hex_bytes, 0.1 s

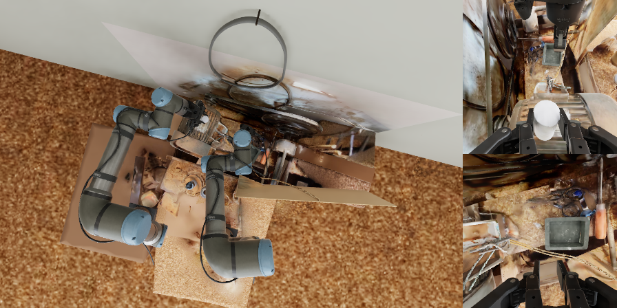R 51 1290 102, 1 100 -2, 86 -2 -52, 28. L -128 1156 229, 46 88 -12, -39 8 -92, 35. Camera 1488, 1 100 4, 100 -1 0

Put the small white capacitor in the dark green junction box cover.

7CE7EC6A6800800800AEF800800800800800800FFA
